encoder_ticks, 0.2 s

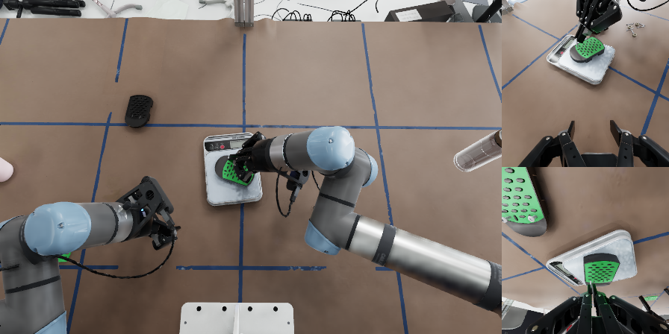R joints 29 -54 78 -32 104 193, 464 14 79, 23 61 -76, -94 35 1, 6. L joints -18 -102 -109 -123 -92 -25, 320 172 56, 22 -30 -93, -81 -58 0, 71. Camera 192 -21 786, 33 -1 -94, 0 -100 1
2373,1434,2941,1680,3235,4243,6,1843,884,808,645,1003,1759,71

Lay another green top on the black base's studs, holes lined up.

2372,1436,2936,1685,3235,4244,0,1843,884,808,645,1003,1759,71
